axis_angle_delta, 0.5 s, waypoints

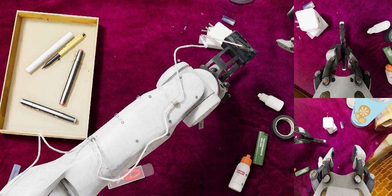R 574 -300 106, 44 55 -71, 78 -63 0, 59. L 476 -152 44, 35 -41 -84, -76 -65 0, 14. Camera 218 21 911, 24 0 -97, 0 -100 0

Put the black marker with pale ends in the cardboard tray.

right position: 0.0 0.0 0.0; rotation: -0.66 0.28 0.70 0.1; gripper: 5.9
left position: 0.7 19.4 3.2; rotation: 0.00 -0.01 1.00 15.8; gripper: 0.0
